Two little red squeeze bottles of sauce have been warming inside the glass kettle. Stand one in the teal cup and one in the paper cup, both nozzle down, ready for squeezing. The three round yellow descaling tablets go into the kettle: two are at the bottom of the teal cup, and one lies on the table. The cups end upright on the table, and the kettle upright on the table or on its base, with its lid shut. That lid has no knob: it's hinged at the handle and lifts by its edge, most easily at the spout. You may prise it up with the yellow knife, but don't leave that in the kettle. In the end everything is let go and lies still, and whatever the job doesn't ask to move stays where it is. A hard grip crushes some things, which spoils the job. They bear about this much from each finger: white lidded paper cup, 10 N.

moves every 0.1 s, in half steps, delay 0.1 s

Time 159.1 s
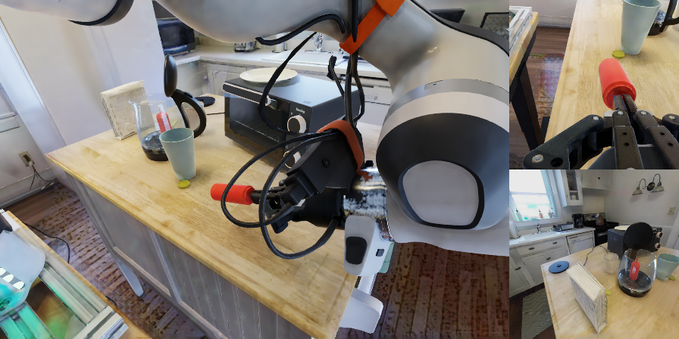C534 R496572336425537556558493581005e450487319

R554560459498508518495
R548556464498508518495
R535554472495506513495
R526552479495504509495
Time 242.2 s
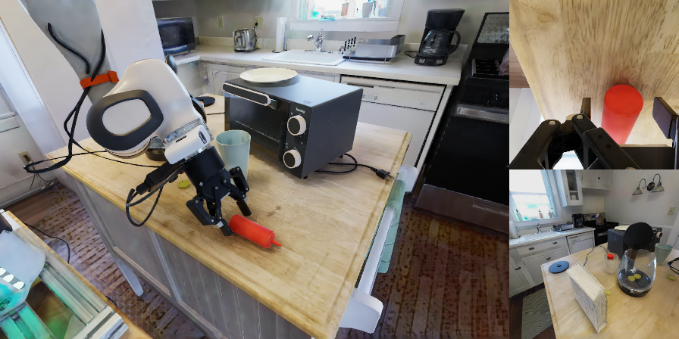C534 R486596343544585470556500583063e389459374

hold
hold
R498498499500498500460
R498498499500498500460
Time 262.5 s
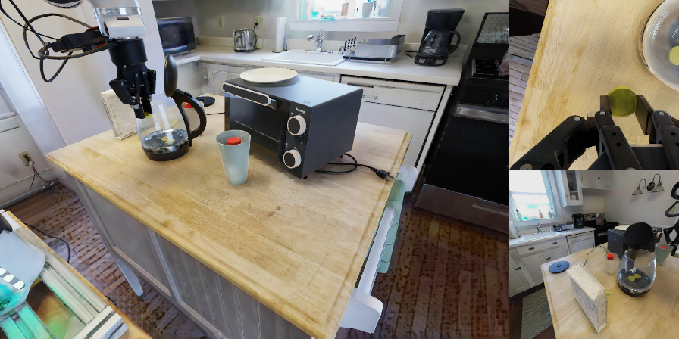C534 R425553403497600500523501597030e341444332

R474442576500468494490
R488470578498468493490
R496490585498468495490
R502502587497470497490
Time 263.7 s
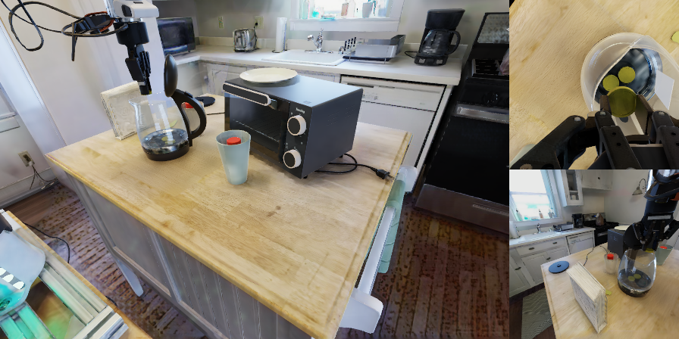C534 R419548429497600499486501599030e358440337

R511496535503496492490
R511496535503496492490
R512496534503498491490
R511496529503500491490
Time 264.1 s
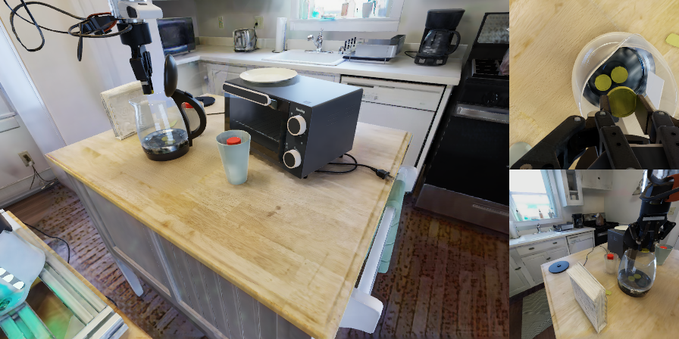C534 R419549432496600499482500598030e363439338

R509496522503502491490
R509494518501502490490
R510494514501504490490
R510492514501504490490
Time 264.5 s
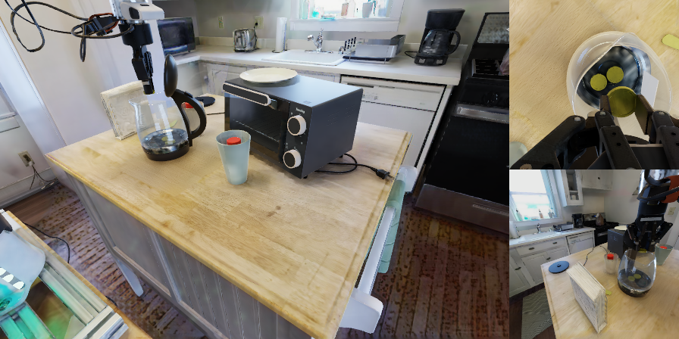C534 R419549434496600499481500598030e365439338

R511492512501504490490
R509494511501502492490
R506496506
R503498503
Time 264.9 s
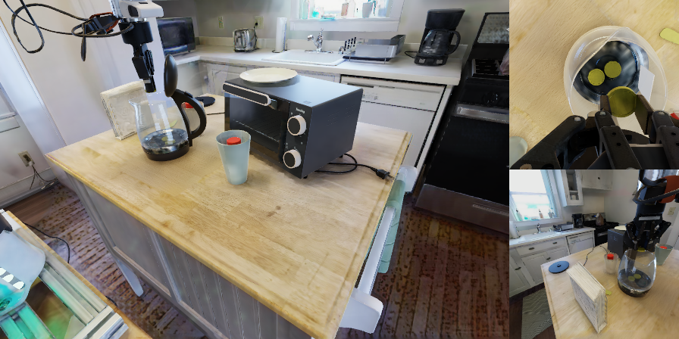C534 R420548435499600500482500598030e365439339

hold
hold
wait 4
R498522499500502500490
R496544499
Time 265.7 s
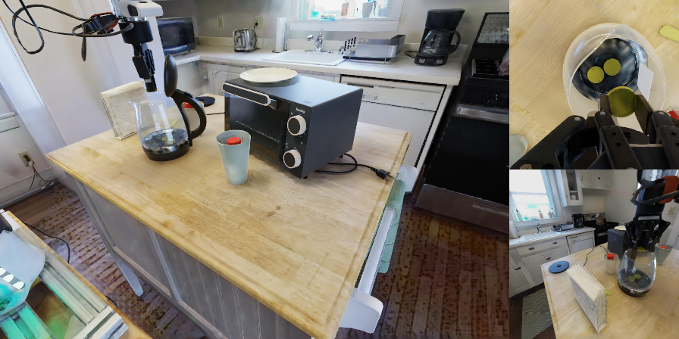C534 R421548435500600500483500599030e365439339

R496560499
R495564496
R495558496
R494540498502502505490
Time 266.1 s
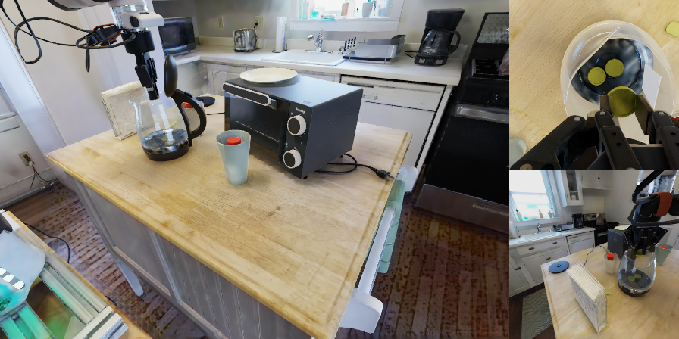C534 R421555435502600499483501599030e370439340

R494534500502502505490
R494530500
R492530499
R487530500502502507490e601506475
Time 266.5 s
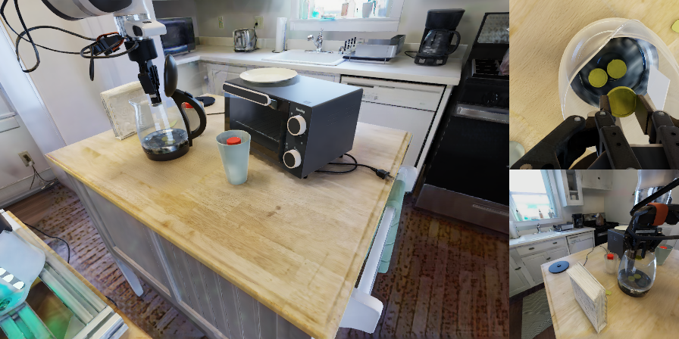C534 R422559435504600499484502599030e379438339

R485532501503502510490
R481534500503500510490
R482534498501500509490
R482528496
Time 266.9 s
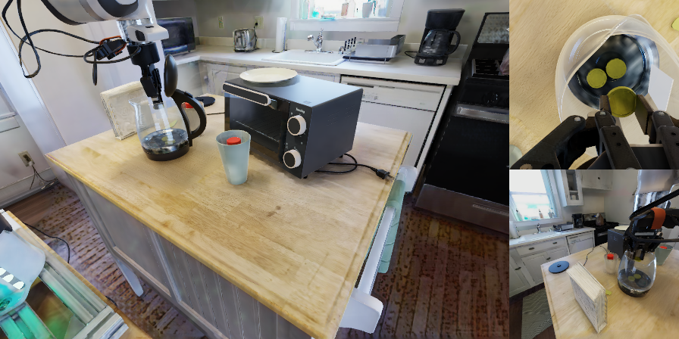C534 R422561436502600500485500599030e390439336

R484520497
R487516495
R489514496
R491514495
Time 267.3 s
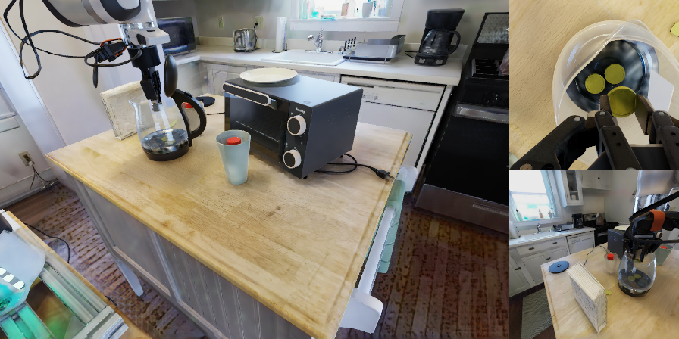C534 R421563436500600500485499599030e393440335

R493512496
R495508496
R499504497
hold
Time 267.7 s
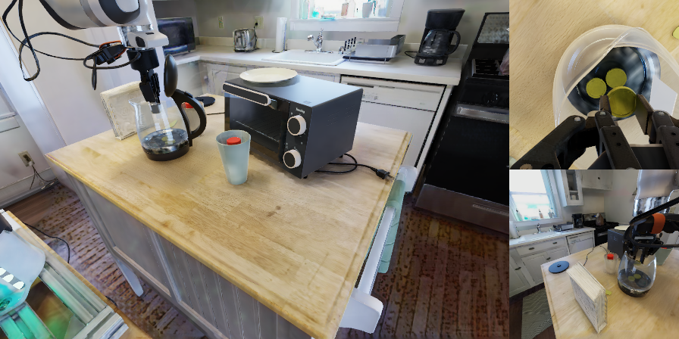C534 R420564435500600500484500599030e393440336

hold
hold
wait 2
R500500500500500500514
R500500500500500500511
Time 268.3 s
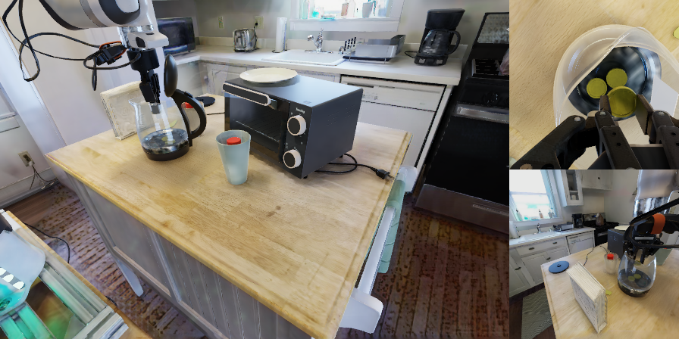C534 R420564435500600500485500599030e393440336

R500500500500500500511
R500500500500500500505
hold
hold
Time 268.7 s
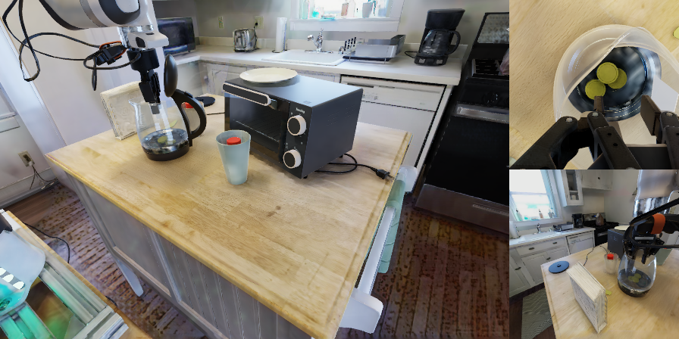C534 R420564435500600500485500599041e393440336

hold
hold
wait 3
R498470499
R496466499
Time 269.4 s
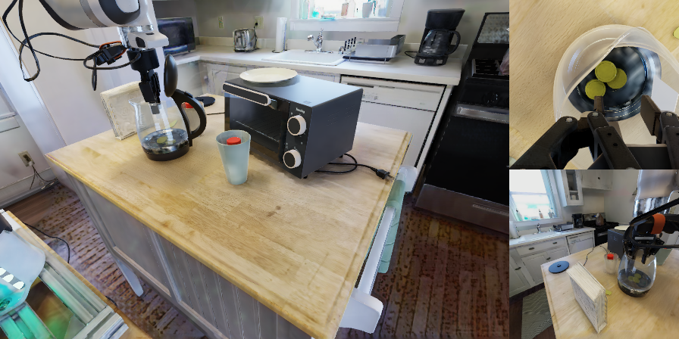C534 R420564435499600500485500599041e392440336

R499434496e299494537
R506410489495494490500
R506384487493490485500
R504370493495474484500
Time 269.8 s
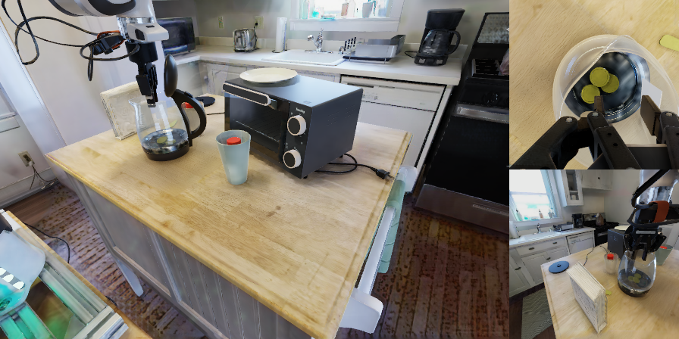C534 R419557436494600502485497599041e378438338

R500370494498460489500
R501382492498450495500
R499394489498448499500
R499404491497446503500
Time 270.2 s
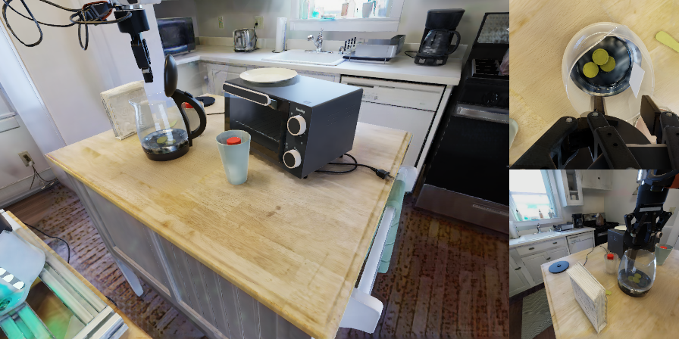C534 R420540436502600501468500595041e362439337

R494408492498444506500
R494414494498442506500
R496418494498442506500
R498426493497442503500
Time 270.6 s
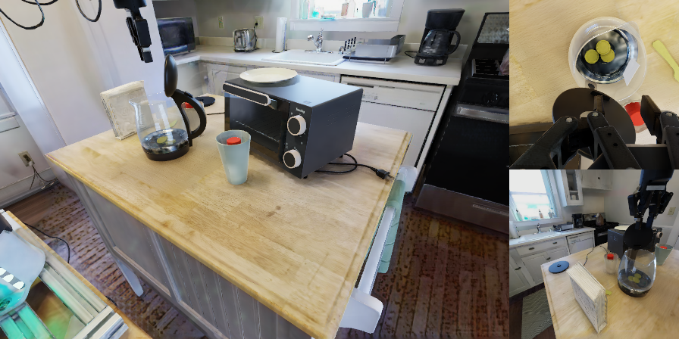C534 R422528436502600501444500583041e360439335

R501434492497442503500
R507444492495442502504
R509452492495442502500
R515464494495440502505
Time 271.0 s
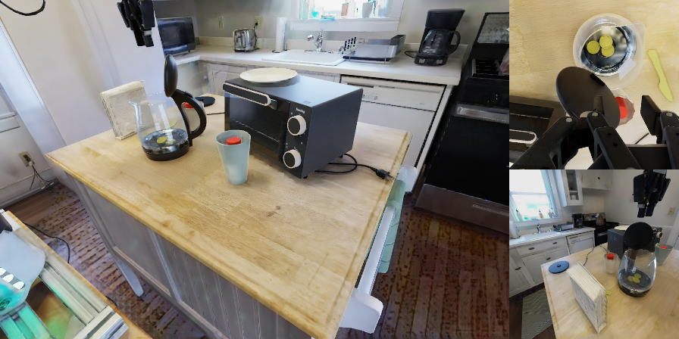C534 R424519437502600502423500564044e360438333

R516474497494440504500
R519486500494440506500
R523494501496440507500
R524502504496440507500
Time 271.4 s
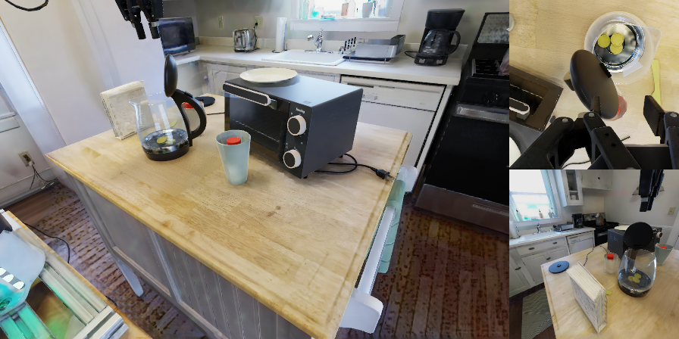C534 R428515436504600501409503541047e363438333

R528506505496440507500
R527508507497444508500
R524508510498448506500
R520506511500456506500
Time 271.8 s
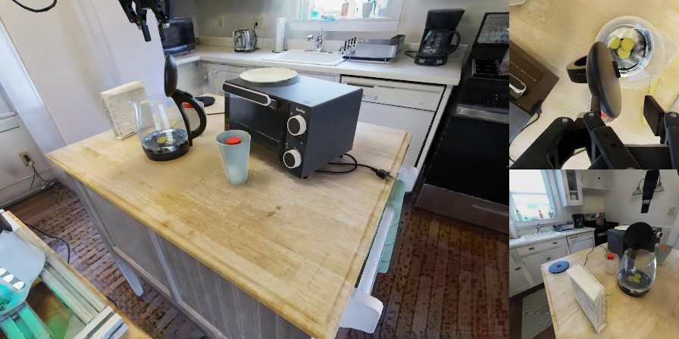C534 R433517436502600500401502515047e369437334

R513502511501468504500
R511502510501472503500
R511500510501472503500
R513502511501470503500e532500500
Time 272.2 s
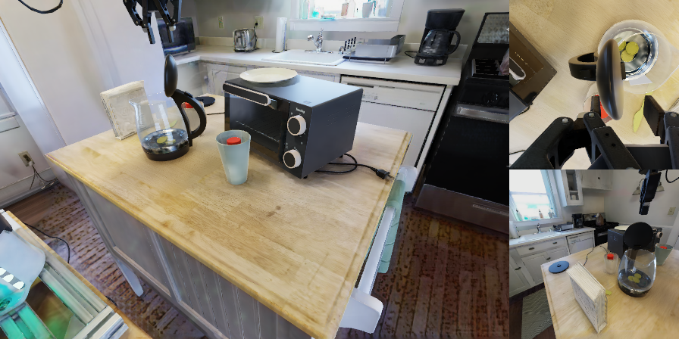C534 R436519437501600500400501500047e373437334

R515502511501470503500
R513502511501474503500
R509500511501480503500
R503498510501486503500
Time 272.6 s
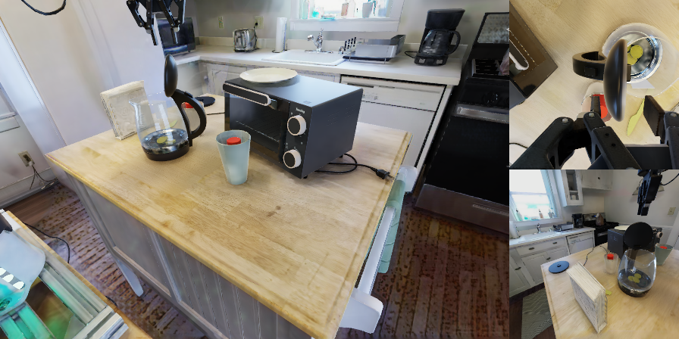C534 R438519437501600500401501489047e376437334

R501496509501490503500
R500494506501492503500
R500494506499494502500
R501496504
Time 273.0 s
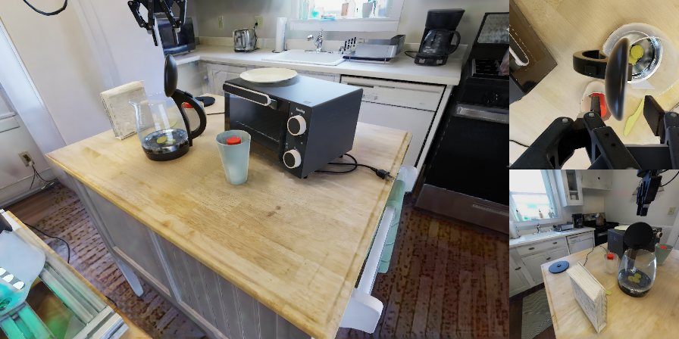C534 R438520438501600500401501486047e377437334

hold
hold
R497498497
R498498495
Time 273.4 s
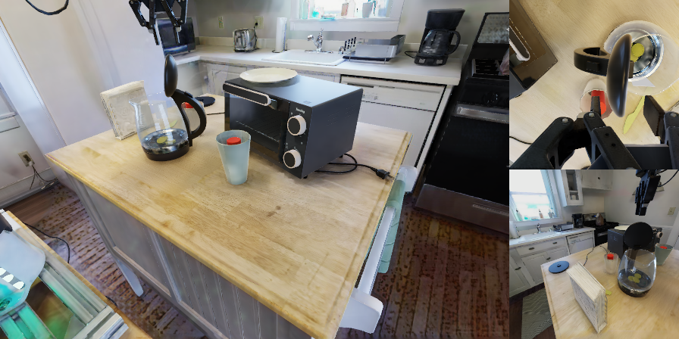C534 R438519439500600501401500485047e378437335

R498498495
R498498495
hold
hold
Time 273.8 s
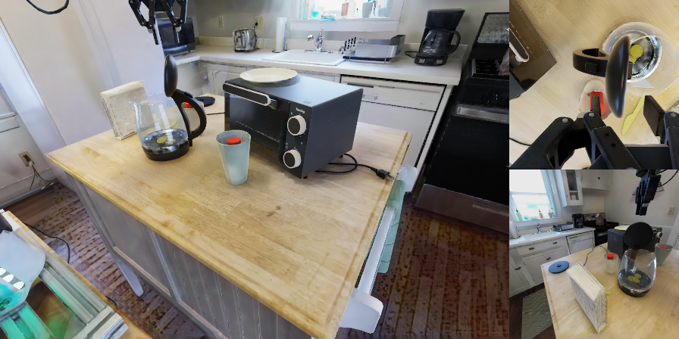C534 R438519438500600500401500484047e378437335

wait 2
R501528498
R504554495
R490566492503502492495
R479566495505502485495
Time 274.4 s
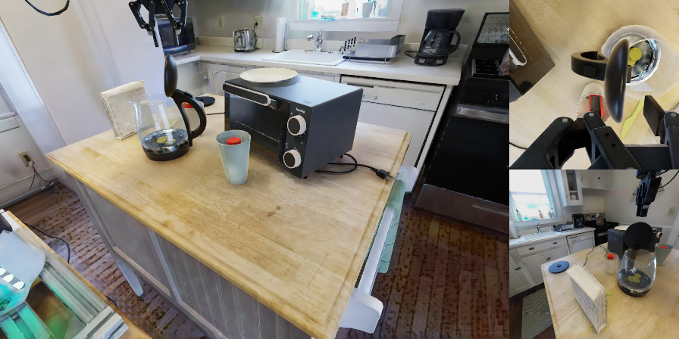C534 R438522437499600499401499484046e378437335

R460550493508502469493
R449530489510504453500
R446516479509504442500
R448512472510506434500
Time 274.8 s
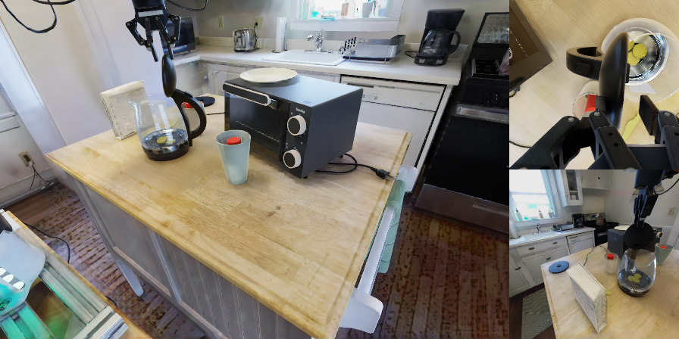C534 R432529439509600502402509483039e372437333

R457514466511506432500
R466518463511506432500
R472524463512506434500
R476528464512506434500
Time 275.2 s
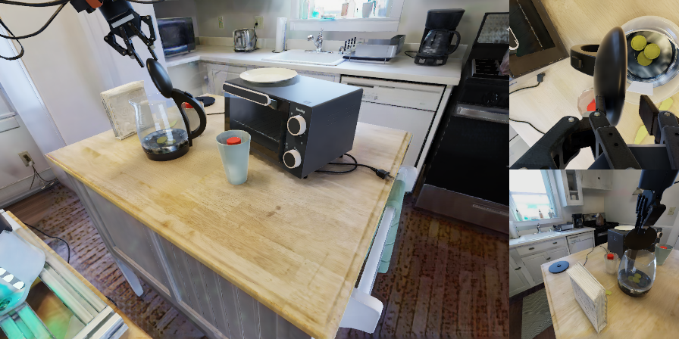C534 R422531439536593506409537483039e352440328

R479534468512506439500
R481538468511506443500e363572485
R489544471512506453500e388566494
R494548475510506463500
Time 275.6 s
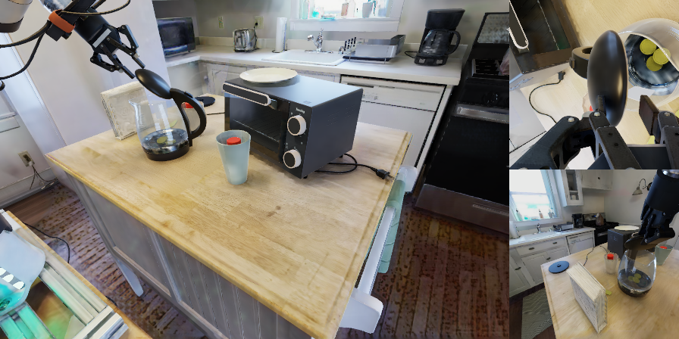C534 R413537436559581509421559485039e335446325

R502548482508506477500
R508548488506504487500
R506536494506504496500
R499528496504504499500
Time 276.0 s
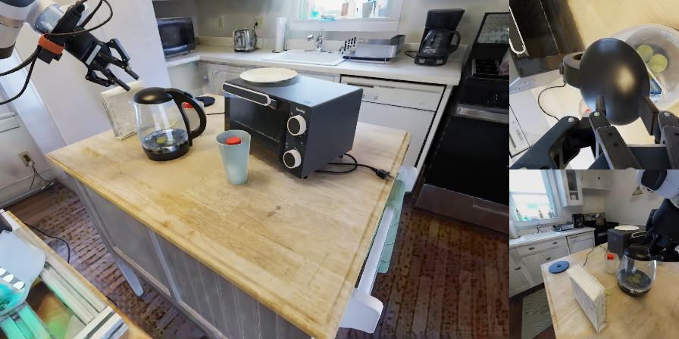C534 R409544433566574509427567487039e328451324

R487492495502502511505
R477462494502502524505
R475430493497504539520
R474410495495502551516
